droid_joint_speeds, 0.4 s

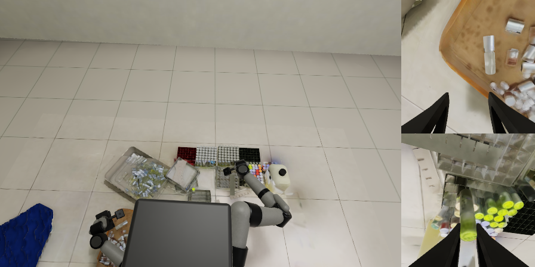R joints -24 50 -41 -105 -54 22 -81, 466 -271 153, 8 -24 -97, 97 24 2, 17. L joints 45 8 72 -124 -34 -29 -89, 141 485 123, 29 0 -96, -84 -48 -26, 45. Camera -159 -18 1471, 57 2 -82, 5 -100 2

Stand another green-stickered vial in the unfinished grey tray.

[-0.06, 0.11, -0.21, -0.27, -0.11, -0.39, 0.09, 0.87, 0.00, 0.00, 0.00, 0.00, 0.00, 0.00, 0.00, 0.51]
